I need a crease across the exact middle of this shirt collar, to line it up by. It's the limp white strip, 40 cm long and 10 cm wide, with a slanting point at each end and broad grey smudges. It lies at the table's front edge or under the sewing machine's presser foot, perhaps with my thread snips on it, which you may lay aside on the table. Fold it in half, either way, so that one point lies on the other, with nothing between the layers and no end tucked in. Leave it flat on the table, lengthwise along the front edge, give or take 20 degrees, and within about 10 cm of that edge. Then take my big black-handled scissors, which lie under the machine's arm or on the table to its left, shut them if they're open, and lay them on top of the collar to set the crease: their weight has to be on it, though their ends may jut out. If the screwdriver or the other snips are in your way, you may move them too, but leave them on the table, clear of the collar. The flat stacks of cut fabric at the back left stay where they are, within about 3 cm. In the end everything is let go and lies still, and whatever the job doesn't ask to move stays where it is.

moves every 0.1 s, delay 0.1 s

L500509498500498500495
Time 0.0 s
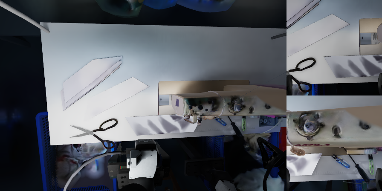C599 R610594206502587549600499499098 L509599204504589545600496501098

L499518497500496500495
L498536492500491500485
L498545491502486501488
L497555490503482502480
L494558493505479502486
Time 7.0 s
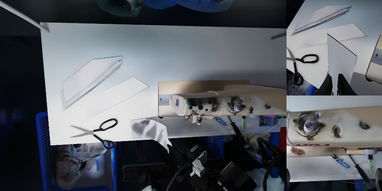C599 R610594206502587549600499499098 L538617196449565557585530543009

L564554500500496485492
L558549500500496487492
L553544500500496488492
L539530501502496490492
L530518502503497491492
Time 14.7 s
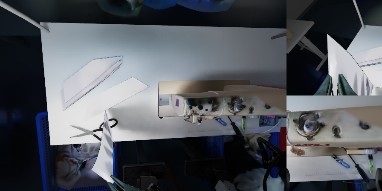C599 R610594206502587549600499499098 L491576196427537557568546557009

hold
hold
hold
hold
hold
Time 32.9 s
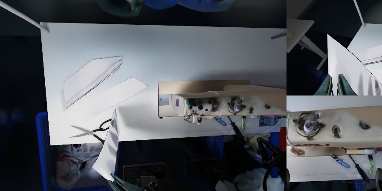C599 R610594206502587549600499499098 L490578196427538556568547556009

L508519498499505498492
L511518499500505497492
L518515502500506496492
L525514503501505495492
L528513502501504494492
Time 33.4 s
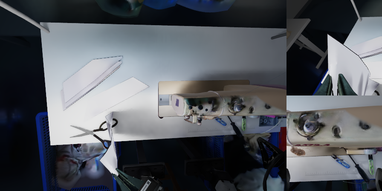C599 R610594206502587549600499499098 L494585195430541559571549551009

L526514499500501494492
L525513497500499493492
L525512496500498493492
L527513495501497492492
L527517493501497492492
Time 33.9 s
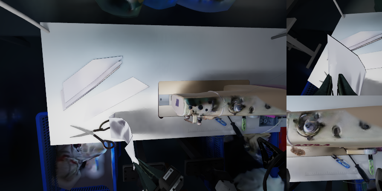C599 R610594206502587549600499499098 L507591197437547562578546544009

L527519492501496491492
L527522493501496491492
L528524494501496490492
L529525495500497489492
L530529495499497489492
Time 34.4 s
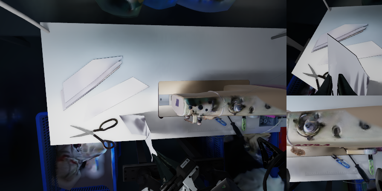C599 R610594206502587549600499499098 L521600197443554562582538543009

L531533495497498489492
L532535495496498490492
L532535495496498490492
L533534495496498490492
L534534496496498490492
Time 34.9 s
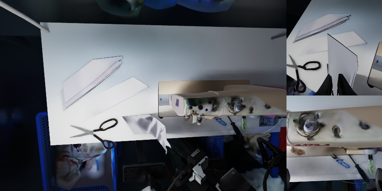C599 R610594206502587549600499499098 L534611197450561562586529541009

L535534496496499491492
L535534496497499491492
L535534496496499492492
L534534496496498492492
L534533496496498493492
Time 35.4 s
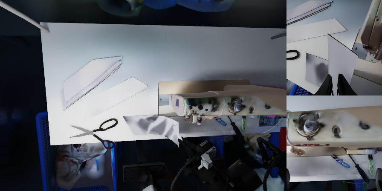C599 R610594206502587549600499499098 L549623197457567560589523539009

L534533496496498493492
L532531496496498494492
L530528496496498494492
L527524496497499495492
L526520496497499494492
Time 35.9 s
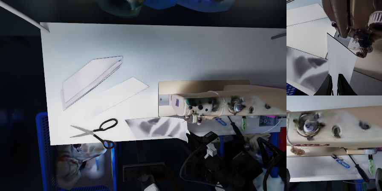C599 R610594206502587549600499499098 L561635197460571558590519539009

L523515497498499495492
L520512497498499496492
L516509497498499497492
L513508496498499497492
L508504496498499498492
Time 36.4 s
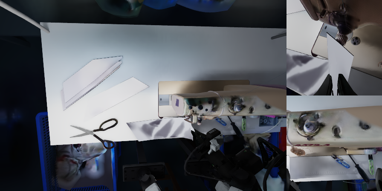C599 R610594206502587549600499499098 L568641197464574557591516538009

L505502496
L503501496
L502501496
L501501496
L501501495
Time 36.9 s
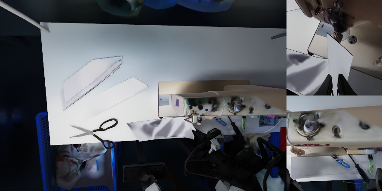C599 R610594206502587549600499499098 L570642197465574557591514538009

L500501496
L499501496
L498500497
L498500498
L498499499
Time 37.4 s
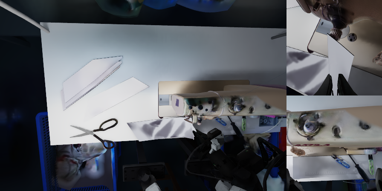C599 R610594206502587549600499499098 L570642197465575556591514539009

hold
hold
hold
hold
L492500500
L484500500500501499492
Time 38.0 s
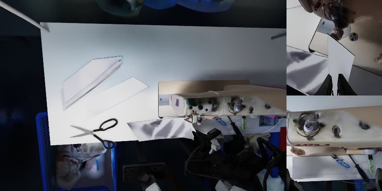C599 R610594206502587549600499499098 L570642196464575555591515539009

L464499499499501498492
L448496498499501496492
L436498499499501494492
L435503500498503493492
L437515502496505493492
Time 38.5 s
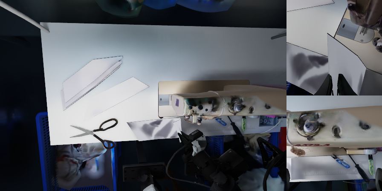C599 R610594206502587549600499499098 L551642195464577552590513541009

L440523504495506492492
L446530506496507491492
L451532508498509490492
L458533511500509489492
L462533514503509488492
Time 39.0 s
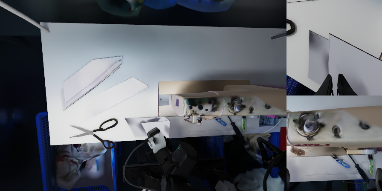C599 R610594206502587549600499499098 L521653192469585542588509547009

L465532515505508489492
L466531514506507490492
L475526514507506494492
L482523514506505497492
L492519511506505499492
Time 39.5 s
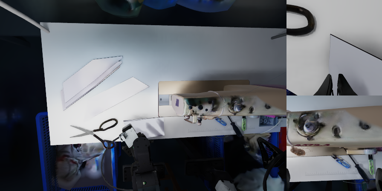C599 R610594206502587549600499499098 L504668190478591535586501552009

L495516508505503499492
L496509507505502500492
L498503508505502500492
L499502505504502500492
L500502504503502500492
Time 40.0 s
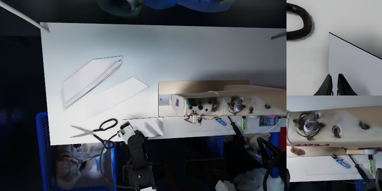C599 R610594206502587549600499499098 L502672191480591536586499550009

L500502504503502500492
L500502503503502500492
L500502502503502500492
hold
hold
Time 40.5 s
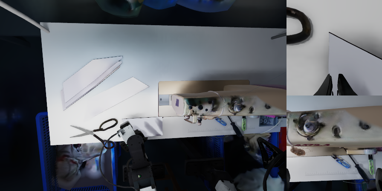C599 R610594206502587549600499499098 L502673192480590539587498549009

hold
hold
hold
hold
hold
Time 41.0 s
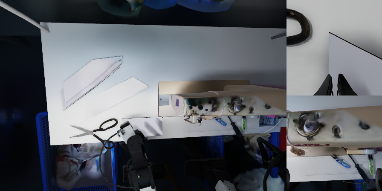C599 R610594206502587549600499499098 L502673192480589540587498549009

hold
L500500499499500500514
L500500499499500500514
L500500499499499500512
hold
hold
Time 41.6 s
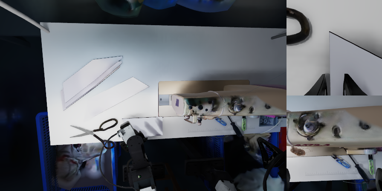C599 R610594206502587549600499499098 L502673192480590540587498549021

hold
L500492501
L500484501
L497476501499496499505
L494471503500492498505
L487467503497482496517
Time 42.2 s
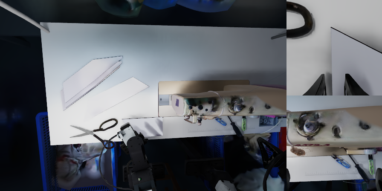C599 R610594206502587549600499499098 L503670190481591536587499549025

L480467498494474493515
L474472494491466490523
L472480489489462487515
L473490485489460485522
L474494485491460484515
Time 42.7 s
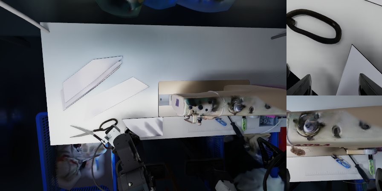C599 R610594206502587549600499499098 L494659190481596521565496576058

L474498487493460483522
L475500489494460483514
L477501492495464484517
L480501494496468486510
L486499496497475489509
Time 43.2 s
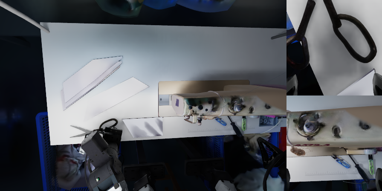C599 R610594206502587549600499499098 L482659186496600504520497598089

L490498498498481492500
L496498499499488495500
L498498500499493498500
L498498501499496499500
L497498501
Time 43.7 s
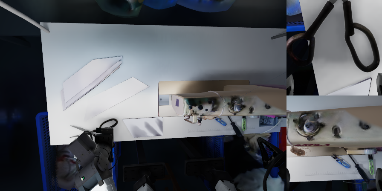C599 R610594206502587549600499499098 L480660185504600501501499600095

L496498502
L496498502
L496498502
L498499501
hold
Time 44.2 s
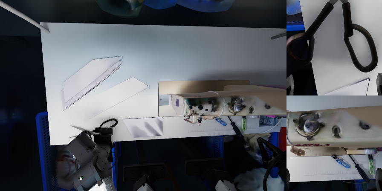C599 R610594206502587549600499499098 L479659185505600501500499600095

hold
hold
L499508498
L499516497500501501500
L499526496
L500533494500502500500
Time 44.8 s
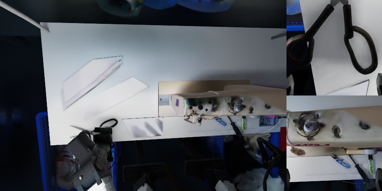C599 R610594206502587549600499499098 L479661185505600501498499600095

L499533496
L497529500501503502500
L497522503502503502500
L497518503502503502500
L499515501502503502500
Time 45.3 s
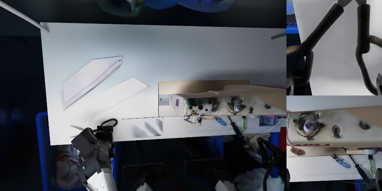C599 R610594206502587549600499499098 L479671184506600500498500600095

L500513500501503502500
L501510499501503501500
L501507499500503501500
L502506498500503501500
L502506497
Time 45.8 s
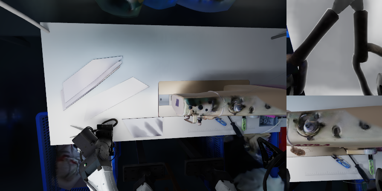C599 R610594206502587549600499499098 L478673184504600501498499600095

L503506497
L502504498
hold
hold
hold
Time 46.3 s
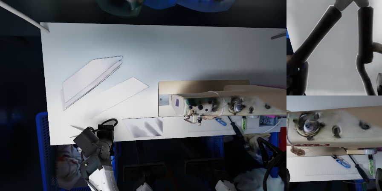C599 R610594206502587549600499499098 L479674184504600501500499600095

L500501500500501500460
L500501500500501500460
L500501499500501500460
L501501499500500500460
L501500500500500500460
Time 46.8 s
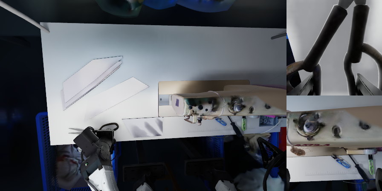C599 R610594206502587549600499499098 L479674184504600501500499600038

L501500499499500500472
L501500499499500500478
L501500498499500500478
L500500498499499500478
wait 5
L501492499
L501484499
L503473499
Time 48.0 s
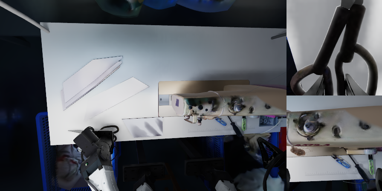C599 R610594206502587549600499499098 L479674183504600501501499600023

L504462502
L518457510503500502490
L532458515505500503490
L548465515504499502490
L556472513503497500490
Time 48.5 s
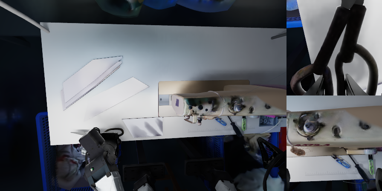C599 R610594206502587549600499499098 L487665184504600498504501600023

L561482510502494499490
L563488509502492498490
L564494510503490498490
L564497512503489498490
L559498513504489498490
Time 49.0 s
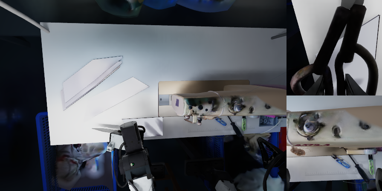C599 R610594206502587549600499499098 L511661187502600497507503600023

L554498515505488498490
L540498514505488498490
L530499513504489497490
L517498511504491497490
L510496510504494497490
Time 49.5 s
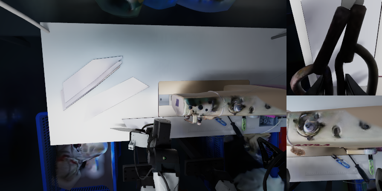C599 R610594206502587549600499499098 L529662189501600497501503600023

L506494510504496497490
L506494509504498497490
L506494509504498497490
L506494509504499497490
L506494508504499497490
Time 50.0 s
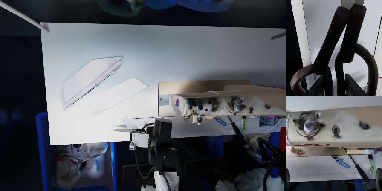C599 R610594206502587549600499499098 L529662189501600498497502600023

L504494508503500497490
L503495507503500498490
L501496505
L500498501
hold
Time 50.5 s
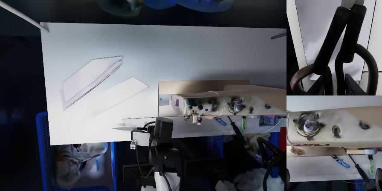C599 R610594206502587549600499499098 L531661191503600500496500600023

hold
hold
hold
hold
hold
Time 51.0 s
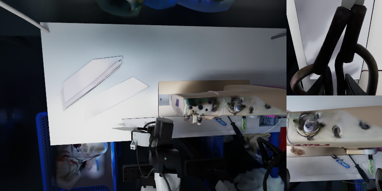C599 R610594206502587549600499499098 L531661192504600501496499600023

hold
L499508499
L499515499
L499523498
L499529497
L499529497
L499527499
L499522500
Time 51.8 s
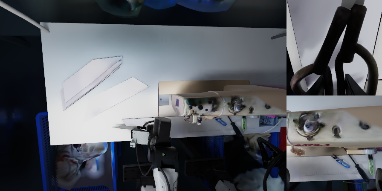C599 R610594206502587549600499499098 L531667191504600502496499600023

L499518500
L499514499
L499511497
L499509495
L498509494497500501490
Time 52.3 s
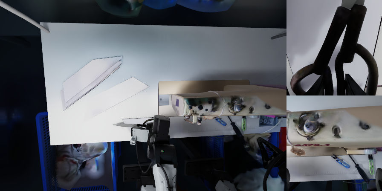C599 R610594206502587549600499499098 L531670193504600504496496600023

L498509493496500501490
L498509493496500501490
L498508494497500501490
L499505496
L499502499
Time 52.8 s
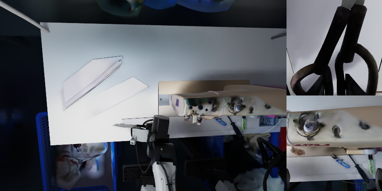C599 R610594206502587549600499499098 L531672191504600501496499600023

hold
hold
L499500500500500500514
L499500500500500500512
L499500500500500500511
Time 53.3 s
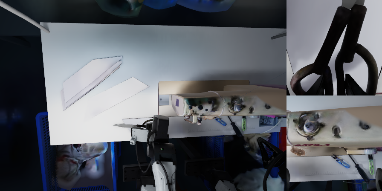C599 R610594206502587549600499499098 L531672191504600501496499600029

hold
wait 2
L500494500
L500488500
L500480500
L500473501
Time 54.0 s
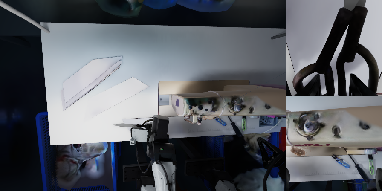C599 R610594206502587549600499499098 L530672191503600500496500600034

L499462501
L496455498
L478452493499501501500
L460453487498503502500
L444457480497504503500
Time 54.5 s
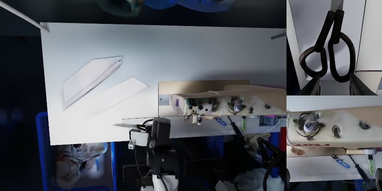C599 R610594206502587549600499499098 L527658193504600504495496600034

L439460477497507503500
L446465479497509502500
L455469482498511502500
L470476487498511501500
L480482490498510500500
